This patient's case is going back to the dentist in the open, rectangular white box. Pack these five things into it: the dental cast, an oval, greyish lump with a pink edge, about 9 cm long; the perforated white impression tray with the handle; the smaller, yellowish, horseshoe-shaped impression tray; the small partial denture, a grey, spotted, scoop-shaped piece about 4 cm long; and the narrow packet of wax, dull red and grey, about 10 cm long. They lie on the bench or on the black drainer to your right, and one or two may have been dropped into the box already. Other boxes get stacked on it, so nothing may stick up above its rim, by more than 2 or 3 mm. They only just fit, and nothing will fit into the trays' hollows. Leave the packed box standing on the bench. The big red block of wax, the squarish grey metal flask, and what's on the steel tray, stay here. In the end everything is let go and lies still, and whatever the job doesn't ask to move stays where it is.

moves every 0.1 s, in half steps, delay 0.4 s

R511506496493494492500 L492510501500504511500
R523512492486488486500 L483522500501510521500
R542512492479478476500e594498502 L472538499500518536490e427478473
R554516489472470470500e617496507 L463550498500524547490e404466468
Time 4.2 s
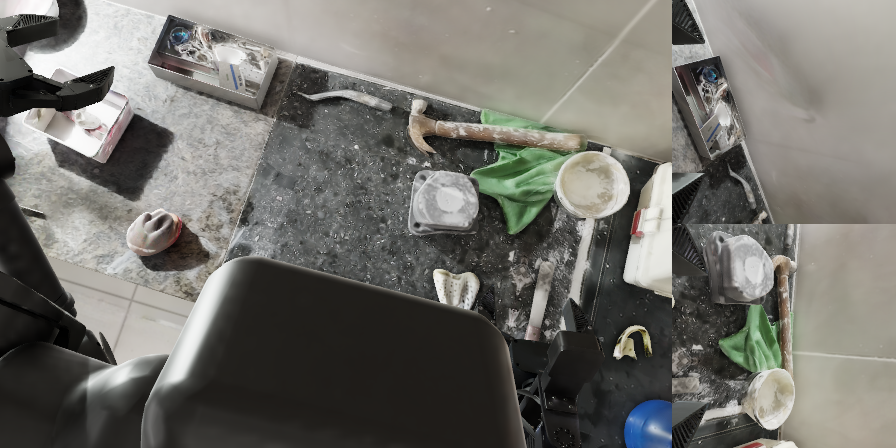C578 R568707273515557581598500482103e542635144 L420678351556558560574497433104e420669242

R564518490471462466493 L455564493495532557484
R567522487469460466493 L452570491494536560489
R571524485466456465490 L451568494491540558486
R571524485465454468493 L449566495488540555490
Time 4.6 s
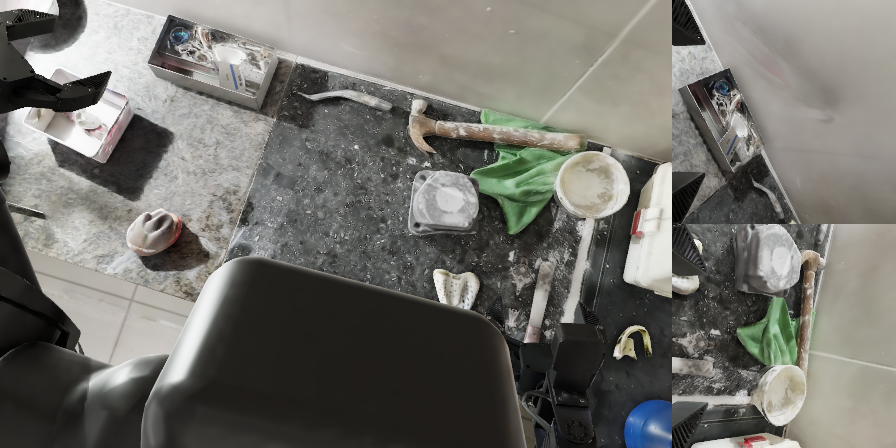C578 R575711270513568572599483498103e555634145 L415684352547569555565515426098e411665240

R573524485467452472493 L448564497487542553486
R573524485467452473500 L450564497485544552490
R574526482468450475494 L448564497480546552486
R572528481467448478500 L449562499479546548490
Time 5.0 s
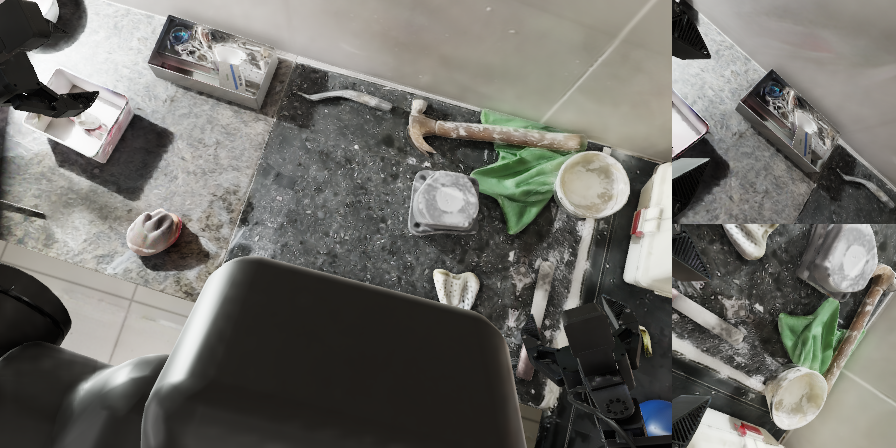C578 R588717265510581557587466534094e580629152 L405697351527587541532532411081e395657241

R574530476465446480494 L450558503478546544487
R572530476467446484500 L452556502476544540491
R574532476467446486494 L460550506480536533490
R574530476468444488495 L467546508483528525493
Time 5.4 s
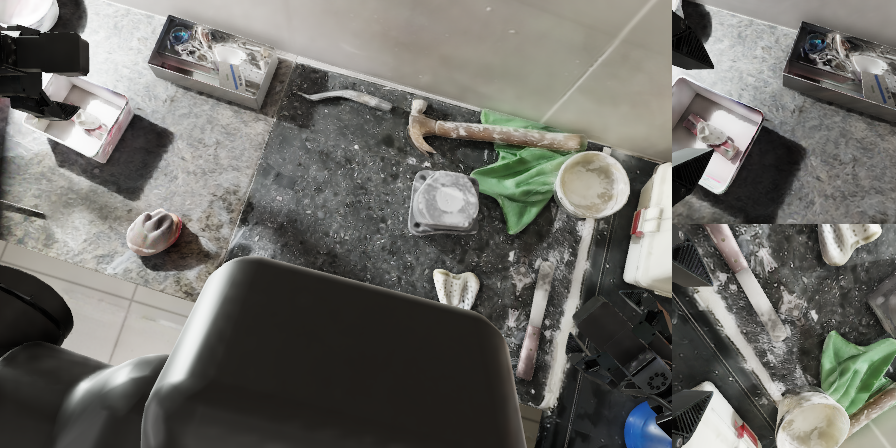C578 R600722262506590542566465566088e600620163 L397709350508596526495526404069e384648248

R572532474470446494494 L481536507490518514495
R569532473471450496500 L490526508494508508500
R561532476475458496500 L496512506
R547536477478464497500 L501502504
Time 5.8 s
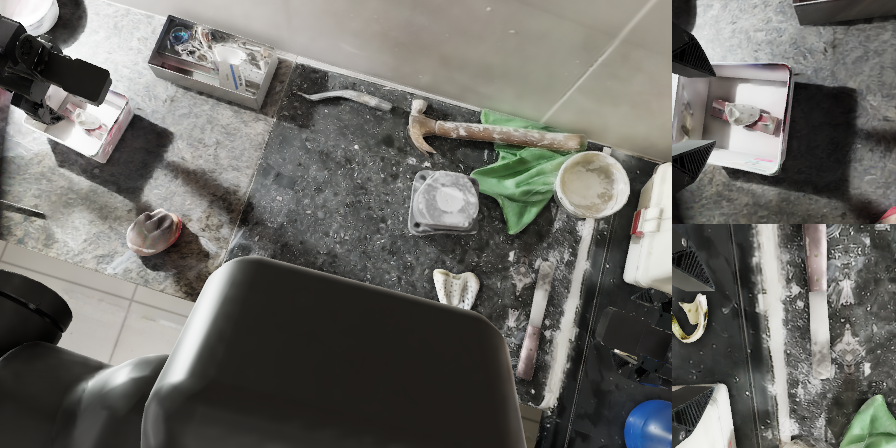C578 R614728258503597522530478593083e614607181 L388721350487599511463505407056e379640260

R527536482485478499500
R515532488492490501500
R505520490
R502508495
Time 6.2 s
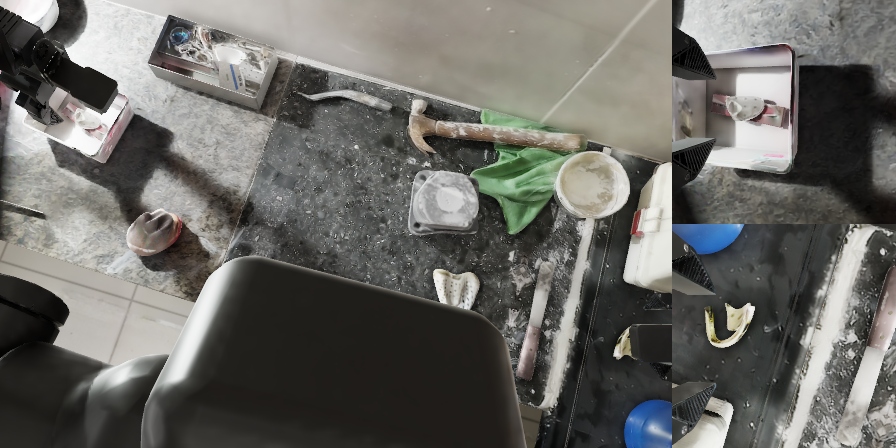C578 R627735254500600503494497600078e620597207 L386725350482598508458499409053e380639265

hold
hold
hold
R496510501 L502514499500504500492
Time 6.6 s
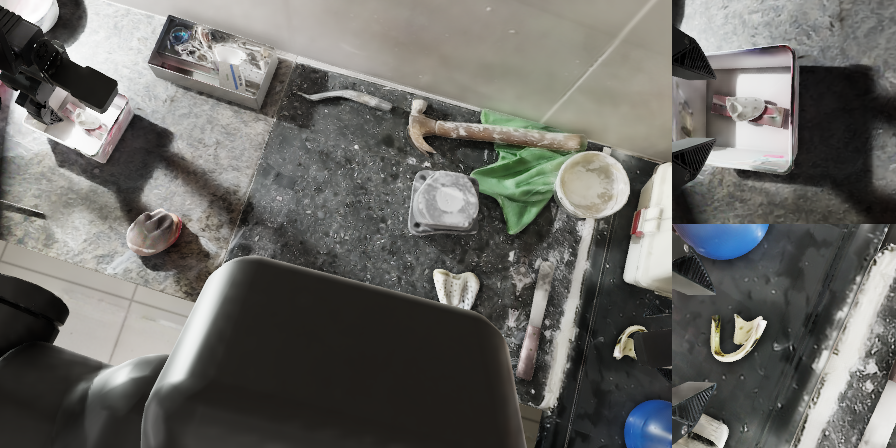C578 R629739252500600500490500599078e620598216 L386725350482598508458499409053e380639265

R494522502500504500500 L501526497500508500492
R496540499499504498495 L501546496499506498493
R497552497499504498495 L499558498
R495548491 L501554497
R497538491 L503544501
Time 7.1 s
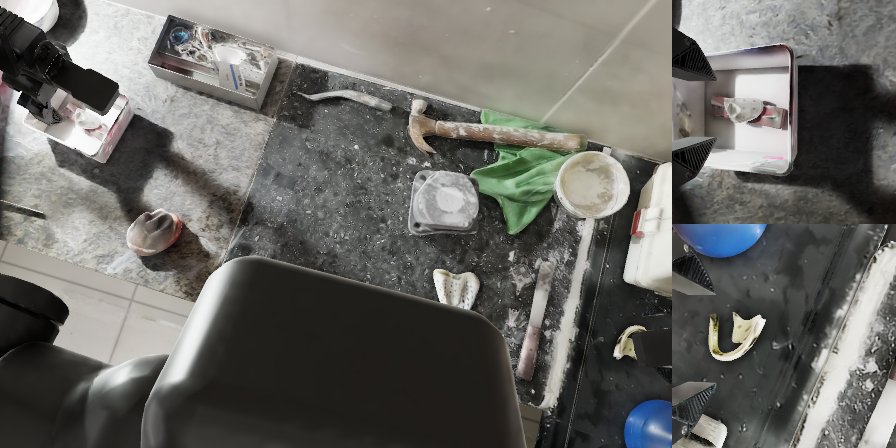C578 R628740253499600500491500600078e619599218 L386727350482598508456500410049e380639265

R500526494 L503530501
R499520496 L502522499
R499512498500498500460 L501510502500500500460
R499504498500498500460 L500504500500500500460
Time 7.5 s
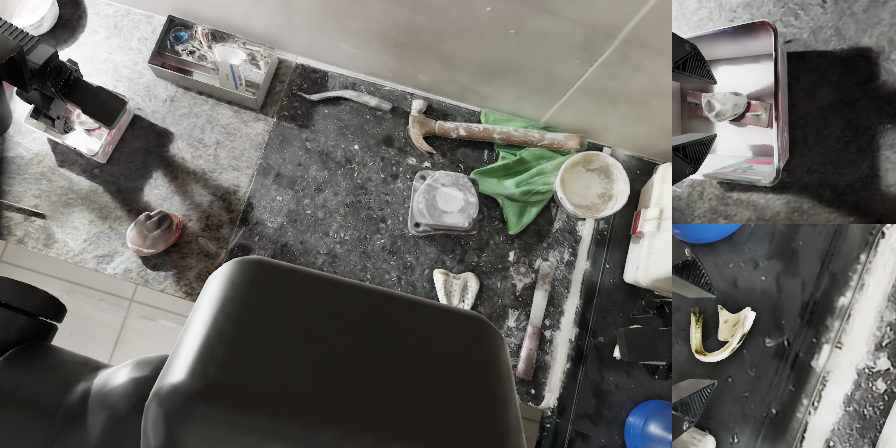C578 R628749253500600501493499600074e618604223 L386737350483598508454500411045e383642267

R500500500500500500460 L501500502500500500466
R500500500500500500460 L500502500500500500479
R500500500500500500460 L500502500500500500479
R500500500500500500460 L499500498500500500479
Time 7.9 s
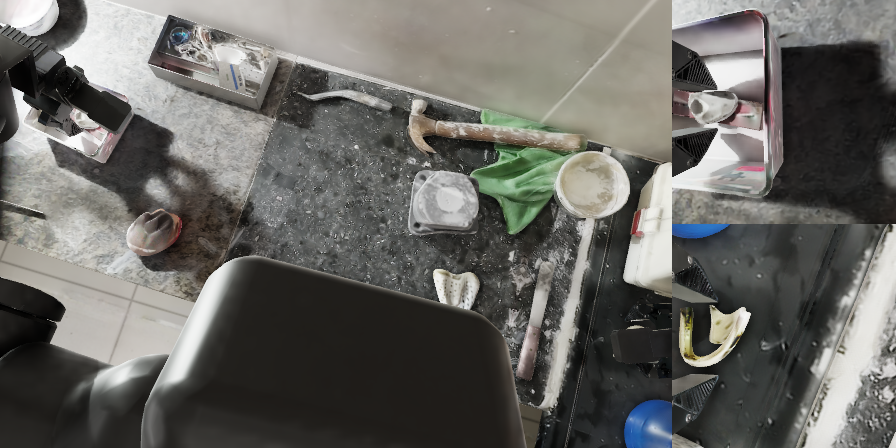C578 R628752253500600500493500600052e617607225 L386741350483598508454500411022e385644268

hold
hold
hold
hold
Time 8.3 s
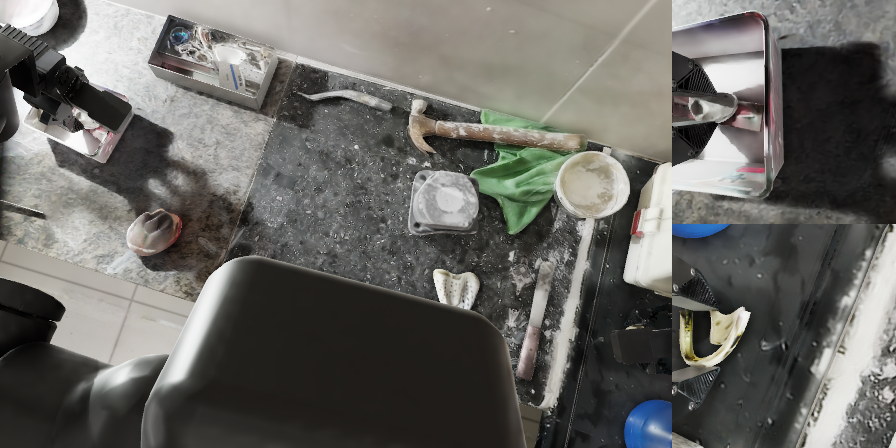C578 R628752253500600500493500600052e617606225 L386741350483598509454500411022e384643267

R499482498 L503488501504500499490
R499462498 L506476504507500495490
R501426504 L519478512525500487490
R500398511502504499490 L529486517539502480490
R473386526504512501490 L534500501539504478490
R448384540505518502490 L533506499541502477490
R411412555507528502490 L524516496530502483490
R388440567509538501490 L514528491517500490490
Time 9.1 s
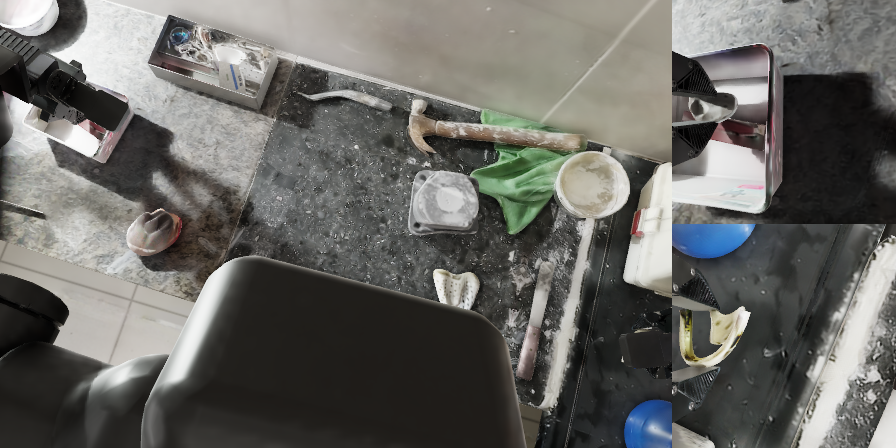C578 R627742251500600498492502600052e619601217 L390737354490597523454516413022e382643262

R373468554505538502490 L508524499509500495490
R374490547503534501490 L503522497
R379500535498530501490 L503510501
R384502533498528501490 L503502503
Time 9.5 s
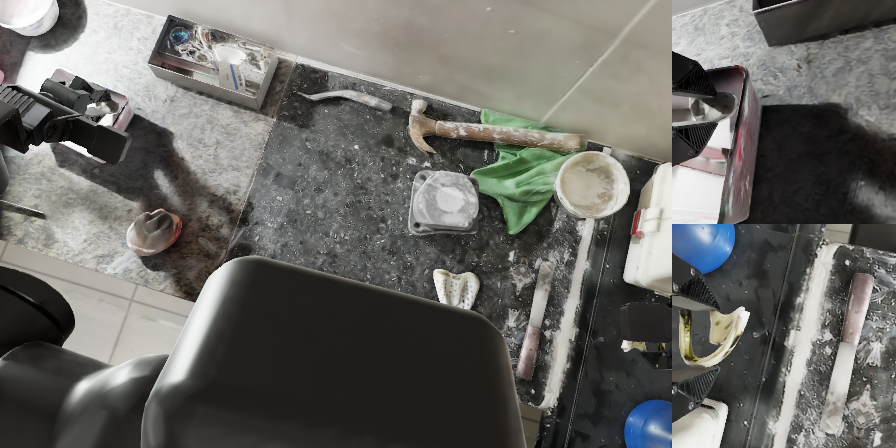C578 R612722258500600499515501599052e620595203 L397738356505587549456546423022e380644249

R392502532498526501490 L503498503
R396502535499526503490
R398502536501528502490
R401502537500528500490
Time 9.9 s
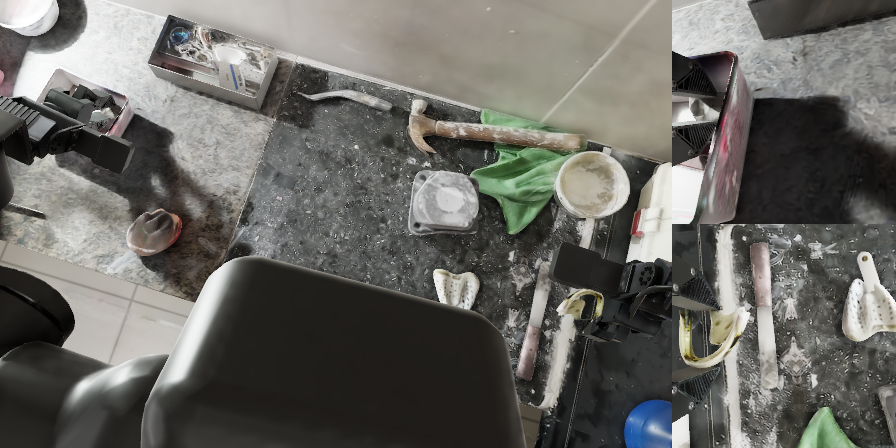C578 R589720267501600501542499591052e619595219 L397741355506587549457546423022e381646249

R395502539500530500490
R392500543501532502490
R382502544501536502490
R375502549500540500490
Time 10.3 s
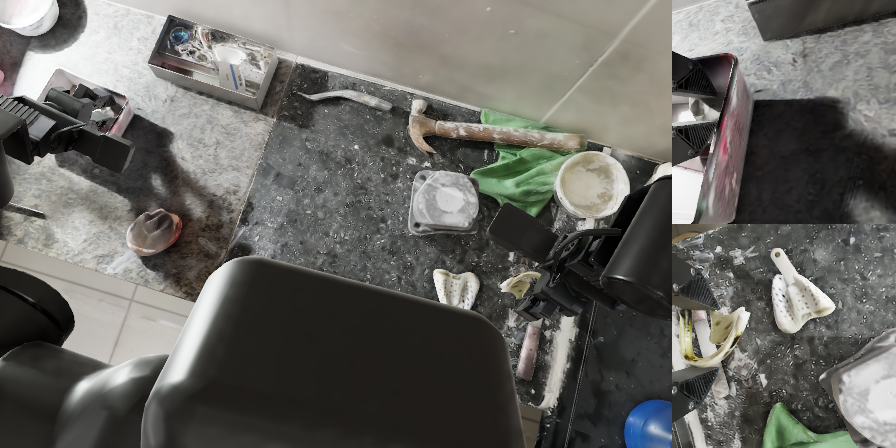C578 R569720273500600500561500580052e613602237 L397741355506587549457547423022e381646249

R371502548500540500490
R371502548502540499490
R370504546500540500490
R369504544500540500490
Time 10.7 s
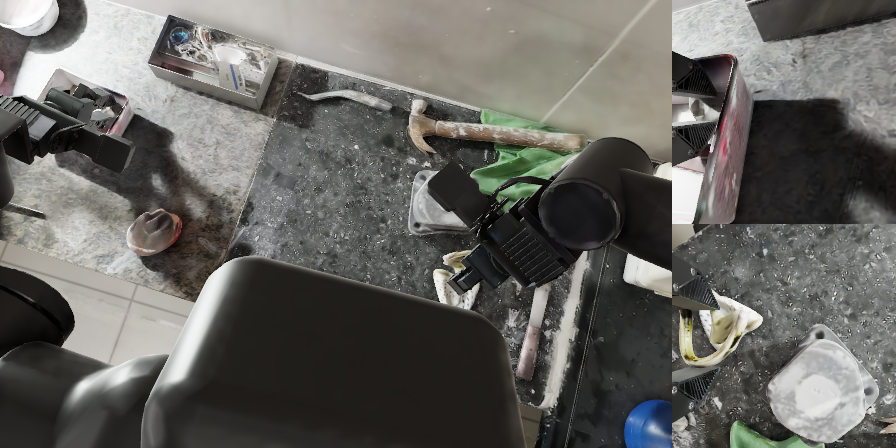C578 R545720282500600500580500559052e603611252 L397741355506587549457547423022e381646249

R369504544500542500490
R368506541499540503490
R378536539501536502490
R389562535500534500490
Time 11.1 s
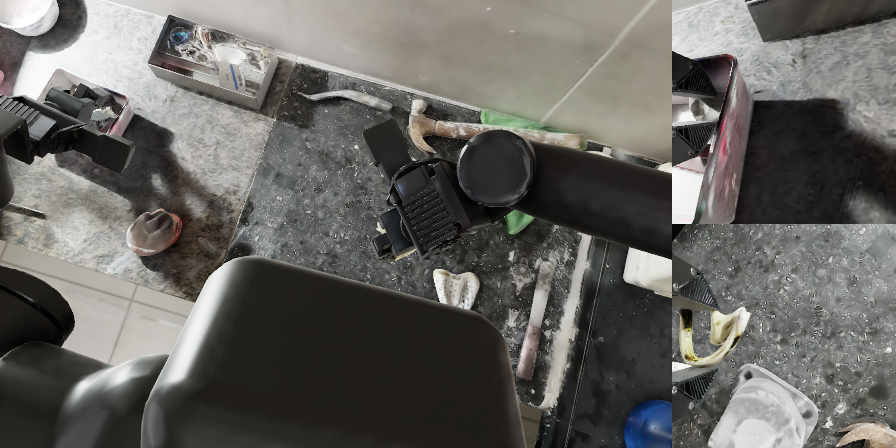C578 R519720293501600500595499532052e587619264 L397741355506587549457547423022e381646249

R427582515498522501490
R461592503498512501490
R491578499499506498490e457548481
R496558495e471540478
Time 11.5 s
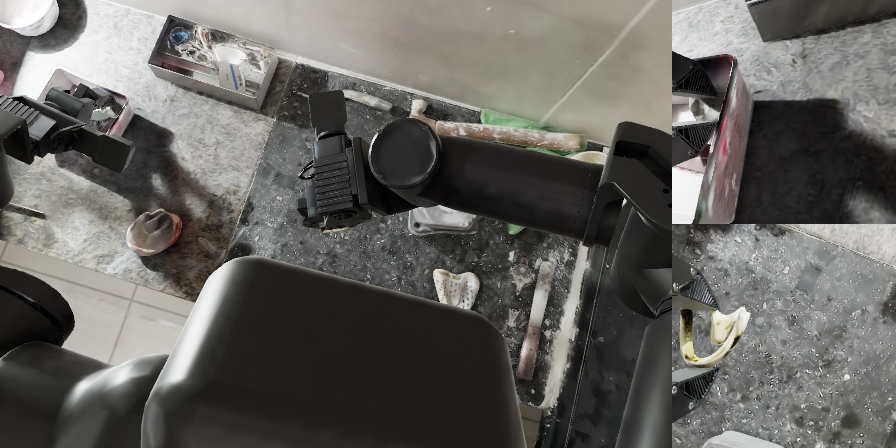C578 R494726302500600501600500504052e569628270 L397741355506587549457547423022e381646249

R495536493
R496524495
R498512501e493522486
R499504496
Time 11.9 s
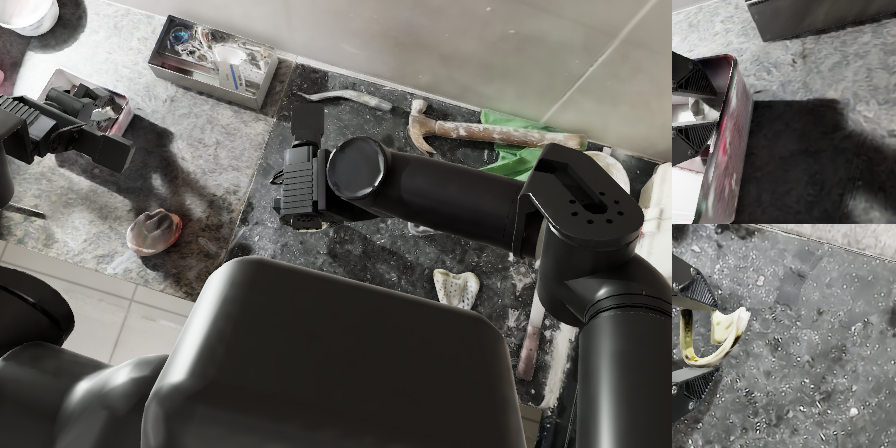C578 R490741303500600501600500499052e557636269 L397741355506587549457547423022e381646249

hold
hold
hold
hold
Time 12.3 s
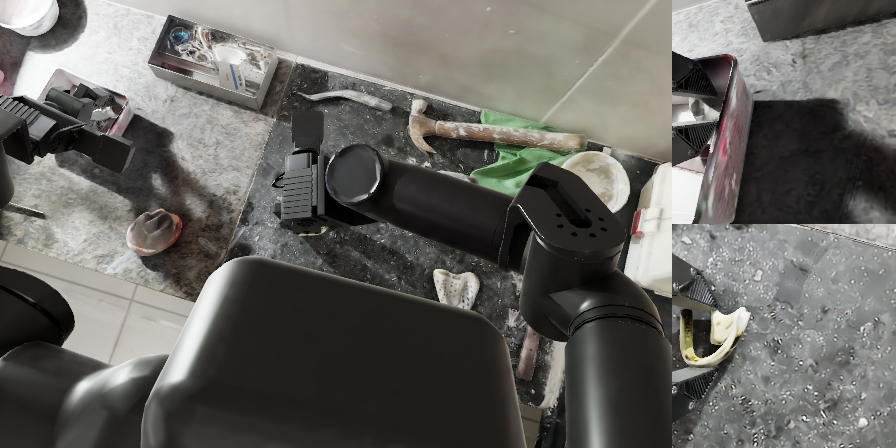C578 R489744302500600500600500499052e555640266 L397741355506587549457547423022e381646249

R502500499499500498514 L500500500500500500514
R500500500500500500513 L500500500500500500513
R498500501500500500511 L500500500500500500511
R498500501500500500505
hold
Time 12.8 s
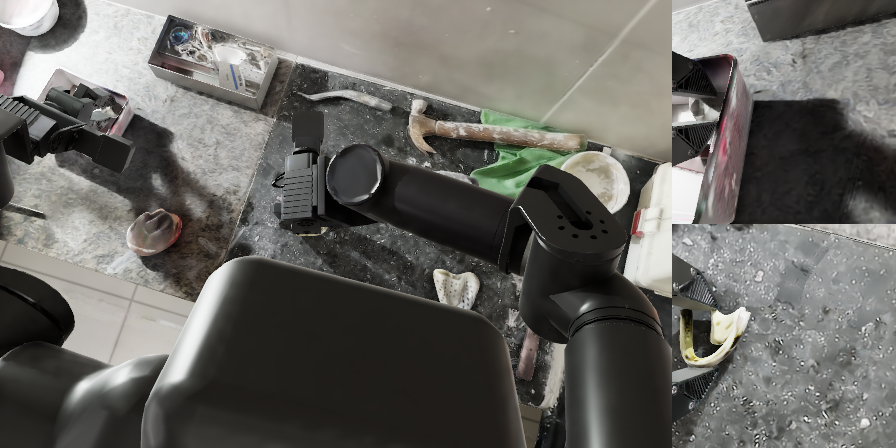C578 R489744302500600500600500499052e556641266 L397741355506587549457547423022e381646249

hold
hold
hold
hold
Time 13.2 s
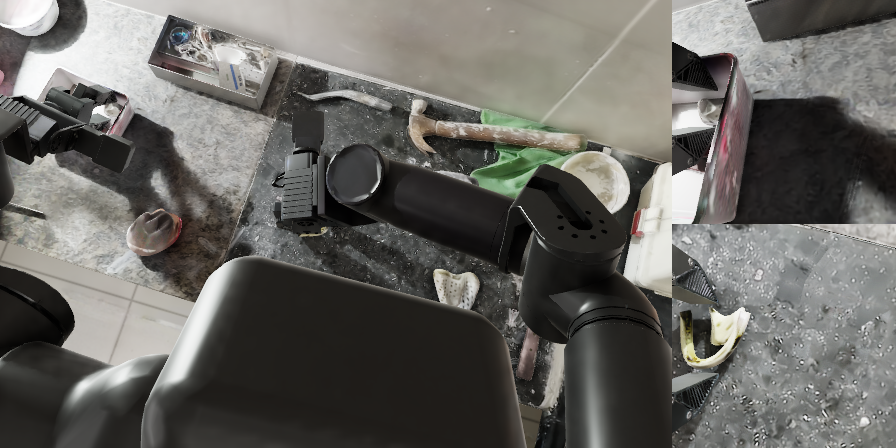C578 R489744302500600500600500498063e556641266 L397741355506587549457547423033e381645248

hold
R500484500 L495488493
R500468500 L493476487
R501434504 L478468485485502505500
R503410508 L464466483471506508500
R533414486 L458464502464514511505
R567428461 L452474509453516512505
R597464438500500500492 L455474518459514510505
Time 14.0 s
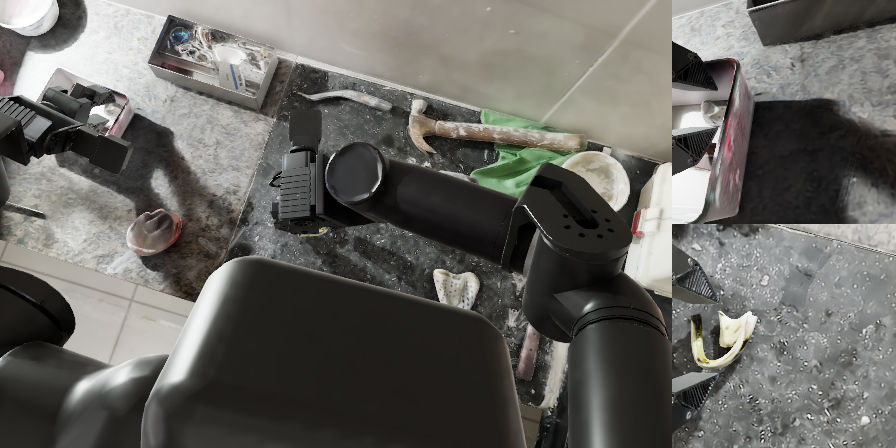C578 R489738301501600499600499499063e560639266 L396738352505590544456542420033e380643250

R600486430501500502492 L463472528469510507500
R608500423500500500489e610466444 L476478523478506504500
R608504417498500501493e603458442 L487482524486504503500
R613500424499500498491 L497490516
